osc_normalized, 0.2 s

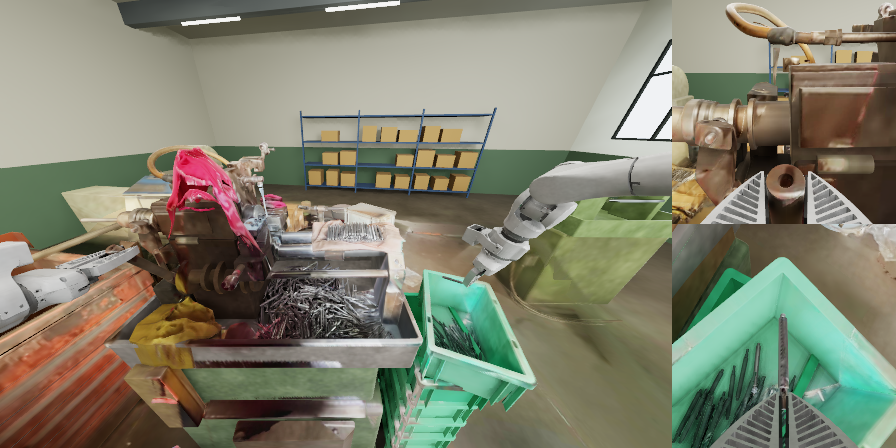R 556 -431 -119, 28 2 -96, 44 -89 11, 4. L 461 577 77, 99 0 -15, 0 -100 -1, 29. Base. Camera 58 24 359, 89 1 -45, 1 -100 0

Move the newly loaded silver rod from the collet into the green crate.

[0.033, 0.049, -0.466, 0.002, -0.057, 0.017, 1.00, 0.000, 0.000, 0.000, 0.000, 0.000, 0.000, 1.00, 0.000, 0.000, 0.000]
